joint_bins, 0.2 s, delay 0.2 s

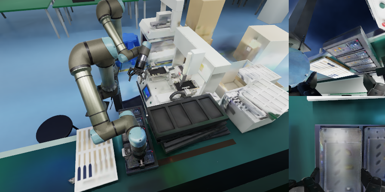R joints 31 -73 107 -126 -89 284, 400 -653 92, 2 0 -100, -29 96 -1, 75. L joints 46 -87 128 -161 -135 52, 311 -137 225, -25 -75 -62, 95 -31 -1, 87. Camera 442 -916 963, -5 66 -75, 100 7 0

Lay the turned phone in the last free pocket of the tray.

128 128 127 128 128 127 100 128 128 128 128 128 128 255
